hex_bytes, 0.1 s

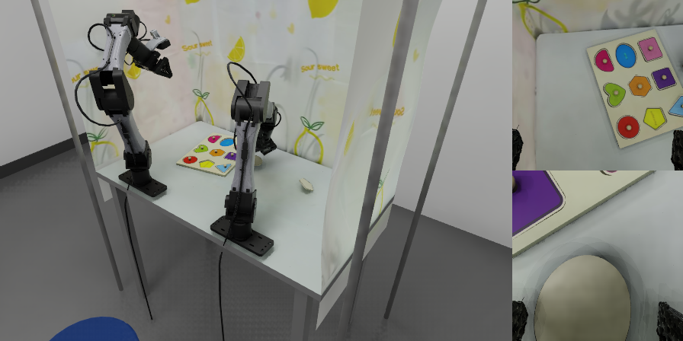R -5 751 1267, -22 89 39, 85 -2 53, 81. L -343 430 1323, 45 76 48, 73 0 -68, 93. Camera 787, 0 54 84, 100 0 0

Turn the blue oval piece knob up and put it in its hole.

8018007FC7FE809801226800800800800800800016
